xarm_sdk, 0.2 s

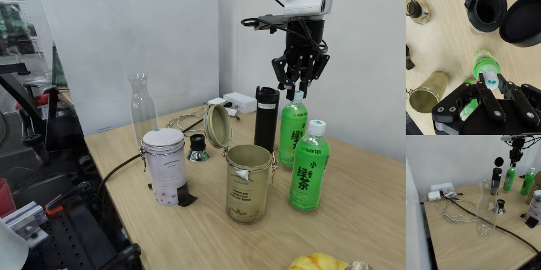R 659 -156 224, 1 0 -100, 88 -47 1, 30. Camera 126 -414 394, 58 68 -44, 74 -67 -5
arm.set_servo_cartesian([658.7, -155.7, 224.1, 179.3, -0.5, 62.2])
arm.set_gripper_position(286)

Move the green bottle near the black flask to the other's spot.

arm.set_servo_cartesian([638.0, -157.7, 312.8, 180.2, -0.1, 61.9])
arm.set_gripper_position(0)
